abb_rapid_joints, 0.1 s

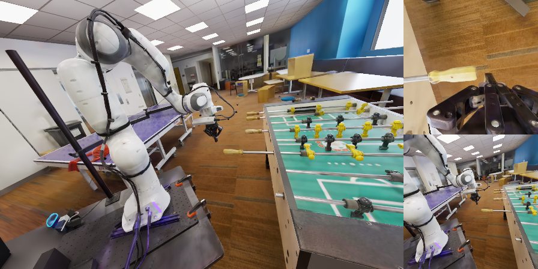R joints 11 -4 4 -147 -11 145 -11, 444 108 183, 7 -10 -99, -56 82 -12, 0. Camera 109 -543 569, 33 85 -41, 88 -43 -20
MoveAbsJ [11.4,-4.3,4.4,-146.9,-10.7,145.0,-11.4], vmax, fine, tool0;
g_MoveTo 0.0;

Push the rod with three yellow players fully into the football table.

MoveAbsJ [11.8,1.6,5.3,-147.2,-19.1,152.0,-6.6], vmax, fine, tool0;
